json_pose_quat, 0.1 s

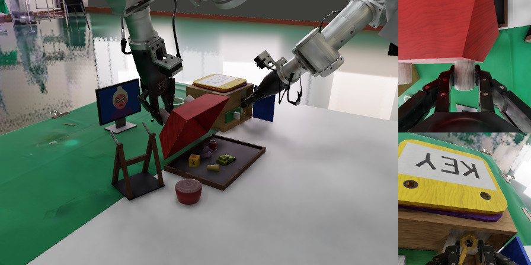R 440 -308 72, 71 -31 -63, -17 -95 27, 27. L 507 83 133, 7 -35 -94, 19 93 -33, 31. Camera -96 820 501, 50 -76 -40, -84 -55 0
{"right": {"position": [0.440, -0.308, 0.072], "rotation": [0.162, 0.902, -0.023, 0.400], "gripper": 0.027}, "left": {"position": [0.507, 0.083, 0.133], "rotation": [0.051, 0.089, 0.980, -0.172], "gripper": 0.031}}

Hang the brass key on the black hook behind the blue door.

{"right": {"position": [0.439, -0.308, 0.066], "rotation": [0.161, 0.903, -0.025, 0.398], "gripper": 0.000}, "left": {"position": [0.507, 0.082, 0.133], "gripper": 0.000}}
